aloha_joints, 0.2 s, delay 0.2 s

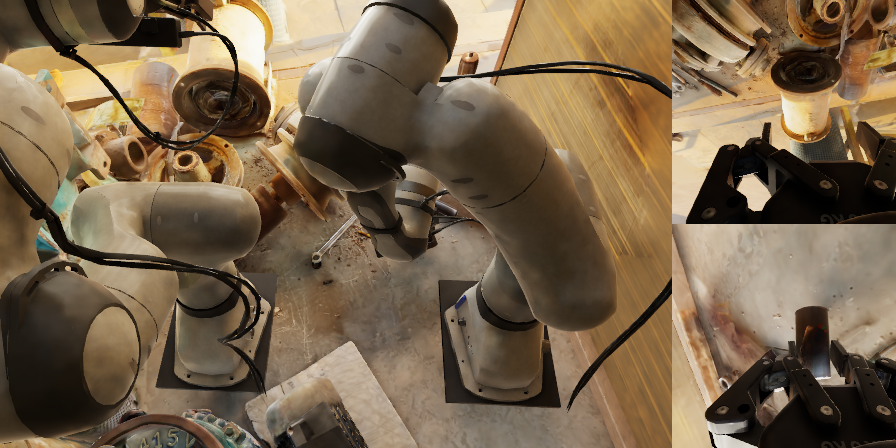R joints 90 39 -36 -160 -17 172 67, 246 -153 64, 16 -50 -85, -8 85 -52, 40. L joints 1 -64 8 -161 5 127 7, 350 313 541, 48 0 -88, 1 100 1, 88. Camera -318 0 1049, 50 5 -86, 5 -100 -3
[0.024, -1.113, 0.133, -2.818, 0.083, 2.208, 0.117, 1.00, 1.567, 0.685, -0.629, -2.788, -0.290, 2.996, 1.170, 0.45]

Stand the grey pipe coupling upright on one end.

[0.024, -1.113, 0.133, -2.818, 0.083, 2.208, 0.117, 1.00, 1.880, 0.799, -0.683, -2.813, -0.131, 3.033, 1.496, 0.00]
